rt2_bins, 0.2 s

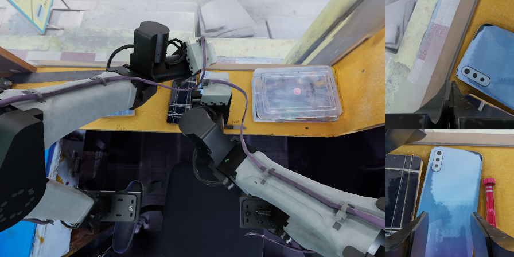R 309 -47 67, 92 2 -38, 2 -100 1, 41. L 410 -10 61, 46 -73 -50, -89 -35 -31, 0. Camera 115 -21 570, 21 3 -98, 4 -100 -3

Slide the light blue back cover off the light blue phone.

0 129 128 122 128 128 128 136 129 117 126 127 126 128 255
